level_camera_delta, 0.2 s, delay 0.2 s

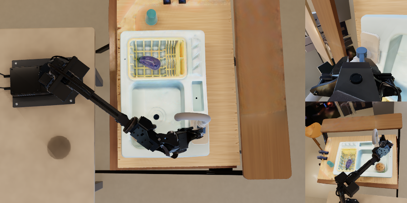R 121 1100 90, 71 67 22, -70 71 9, 32. Camera 1229, 0 99 16, 100 0 0

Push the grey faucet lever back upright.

R519489498502498522499
